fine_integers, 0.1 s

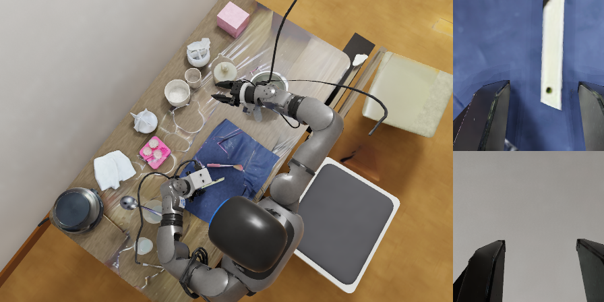R 324 -291 228, 88 25 -41, -27 96 1, 32. L 229 -59 14, -28 -43 -86, -84 54 0, 31. Camera 56 49 1202, 14 -20 -97, -82 -57 0
32413,-29067,22847,-2636,19854,1836,3185,22912,-5906,1421,12728,-23237,3424,3101

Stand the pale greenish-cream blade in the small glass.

32420,-29066,22874,-2635,19855,1835,3226,22657,-5762,950,12760,-23265,3261,2640
